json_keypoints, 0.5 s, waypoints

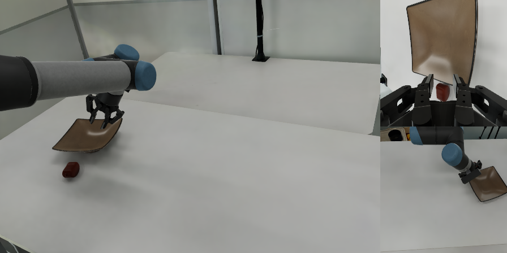R 627 331 147, -26 52 -81, 34 -73 -58, 32. Camera 54 -594 722, 63 56 -53, 59 -80 -15
{"arm": {"points": [659.0, 268.8, 244.5, 618.3, 350.6, 162.4, 636.2, 312.3, 132.0]}}

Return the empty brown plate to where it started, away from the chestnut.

{"arm": {"points": [740.7, 215.3, 129.2, 691.2, 322.5, 95.6, 701.2, 300.4, 50.0]}}
